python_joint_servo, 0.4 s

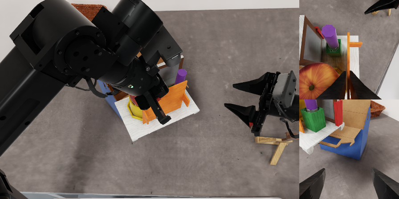R joints -2 64 42 -18 -56 -36, 293 -179 205, 46 80 -38, 87 -50 -1, 59. L joints -50 99 122 -83 5 13, 243 2 312, 23 -43 -87, -90 -44 -2, 3. Camera -1 1 710, 50 5 -87, 0 -100 -5
right.servo_j([-0.041, 1.123, 0.740, -0.320, -0.975, -0.621])
right.gripper.move(0.059)
left.servo_j([-0.873, 1.736, 2.127, -1.443, 0.095, 0.235])
left.gripper.move(0.003)

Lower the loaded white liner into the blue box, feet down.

right.gripper.move(0.060)
left.servo_j([-0.827, 1.766, 2.105, -1.337, 0.040, 0.159])
left.gripper.move(0.000)
